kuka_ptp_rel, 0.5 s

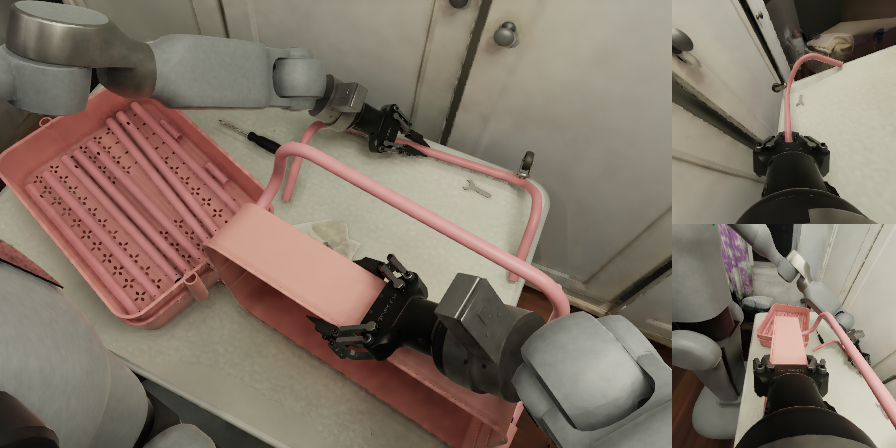R joints -106 -21 31 122 52 16 -33, 273 -141 264, 2 80 -60, 100 1 5, 75. L joints 14 -81 56 -29 -26 -12 24, 682 -73 15, 43 -68 -59, -89 -20 -41, 16. Camera 103 -266 833, 38 26 -89, 57 -82 0

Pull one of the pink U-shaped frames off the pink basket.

R: GRIP(34.5)
L: PTP_REL {A1 0.17, A2 0.36, A3 0.05, A4 -0.80, A5 0.13, A6 0.28, A7 -0.89}
L: GRIP(36.4)
